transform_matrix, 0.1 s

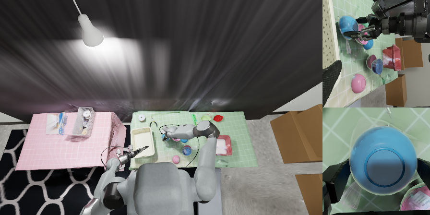R 419 -55 42, 10 14 -98, 77 -64 -1, 78. L 291 113 228, 43 -83 -36, 1 -39 92, 100. Camera 64 -20 1560, 41 0 -91, -3 -100 -1
right matrix: 0.632 0.768 0.104 0.419 0.755 -0.640 0.141 -0.055 0.175 -0.011 -0.985 0.042; gripper: 0.078
left matrix: 0.902 0.014 0.431 0.291 0.401 -0.392 -0.828 0.113 0.157 0.920 -0.359 0.228; gripper: 0.100

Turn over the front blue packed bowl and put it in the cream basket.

right matrix: 0.637 0.763 0.106 0.412 0.728 -0.642 0.242 -0.053 0.253 -0.077 -0.964 0.057; gripper: 0.060
left matrix: 0.907 0.024 0.421 0.292 0.400 -0.366 -0.840 0.110 0.134 0.930 -0.341 0.229
